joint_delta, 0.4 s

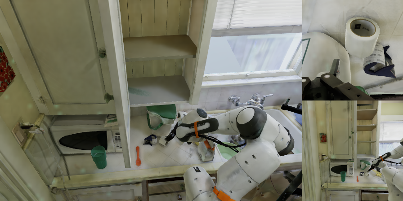R joints 65 -41 -110 -144 -30 170 -42, 466 -260 112, 51 18 -84, -30 95 3, 87. Camera -132 365 1077, 62 -49 -61, -62 -78 0

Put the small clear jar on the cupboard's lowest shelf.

R550477452522486521478499
